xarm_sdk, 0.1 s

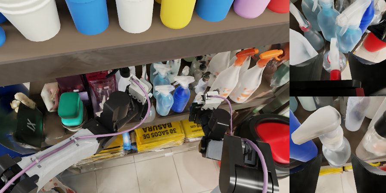R 414 -251 52, 94 13 -32, 14 -99 0, 57. L 367 -24 170, 77 -54 -32, -57 -82 0, 48. Camera 20 -30 816, 49 1 -87, 6 -100 2
right.set_servo_cartesian([414.1, -250.9, 52.2, 179.8, -71.1, 8.3])
right.set_gripper_position(561)
left.set_servo_cartesian([367.3, -24.1, 170.4, -179.9, -71.1, -35.1])
left.set_gripper_position(473)

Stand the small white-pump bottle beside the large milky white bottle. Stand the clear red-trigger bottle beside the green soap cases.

right.set_servo_cartesian([423.3, -249.6, 52.7, 181.6, -71.8, 6.3])
right.set_gripper_position(562)
left.set_servo_cartesian([372.8, -23.6, 168.1, -181.0, -70.5, -32.6])
left.set_gripper_position(471)
